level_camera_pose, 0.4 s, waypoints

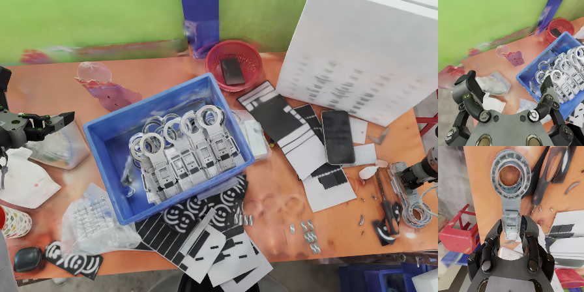R 488 798 154, 4 99 -14, -97 0 -26, 38. L -342 559 261, 20 60 78, 96 3 -27, 121. Camera 851, 0 95 30, 100 0 0
R622699289504599486403500474038 L415640315520560578596503473121

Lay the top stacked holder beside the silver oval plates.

R618684289506597477402510518020
